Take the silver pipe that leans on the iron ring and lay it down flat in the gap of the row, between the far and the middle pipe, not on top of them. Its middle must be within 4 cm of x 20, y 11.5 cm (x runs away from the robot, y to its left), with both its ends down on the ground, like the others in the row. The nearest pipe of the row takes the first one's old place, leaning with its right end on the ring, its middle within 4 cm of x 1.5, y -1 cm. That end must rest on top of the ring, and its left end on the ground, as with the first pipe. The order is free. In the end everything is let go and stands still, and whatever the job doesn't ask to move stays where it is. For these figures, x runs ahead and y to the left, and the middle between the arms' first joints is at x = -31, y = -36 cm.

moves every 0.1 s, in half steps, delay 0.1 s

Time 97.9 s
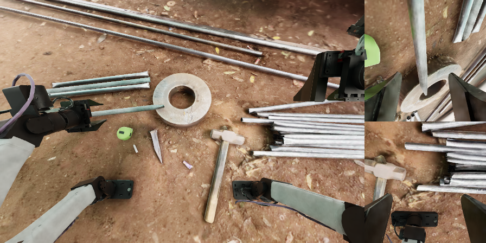C570 R587571295501588548600499500087 L417614303502584554493446584059

done
